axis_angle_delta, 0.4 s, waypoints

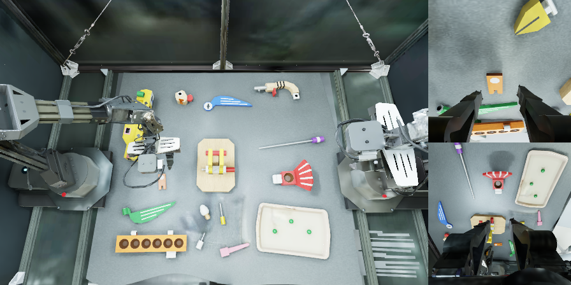R -5 -261 315, 1 29 -96, -100 -4 -2, 25. L 32 203 49, -48 -5 -87, 10 -99 0, 40. Camera -146 29 828, 32 1 -95, 1 -100 0

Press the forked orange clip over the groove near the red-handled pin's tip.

right position: 0.0 0.0 0.0; rotation: -0.39 -0.16 0.91 0.1; gripper: 2.5
left position: -0.3 0.6 -0.5; rotation: 0.79 0.55 0.28 1.8; gripper: 4.1
